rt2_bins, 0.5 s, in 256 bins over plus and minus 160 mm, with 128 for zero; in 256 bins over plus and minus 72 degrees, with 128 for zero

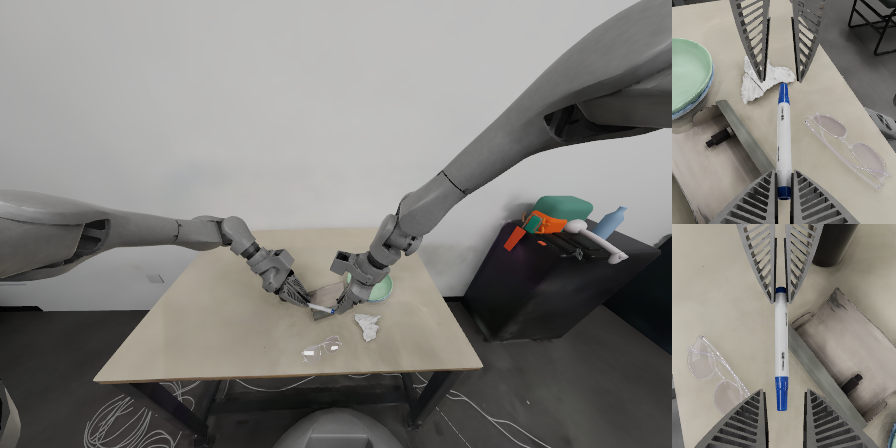R 437 7 119, 10 36 -93, 96 -27 0, 31. L 465 122 97, -17 -64 -75, -97 26 0, 11. Base. Camera 49 24 676, 85 0 -53, 1 -100 1

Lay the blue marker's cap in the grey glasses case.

0 129 131 112 128 128 128 188 128 128 128 128 128 128 255 128 128 128
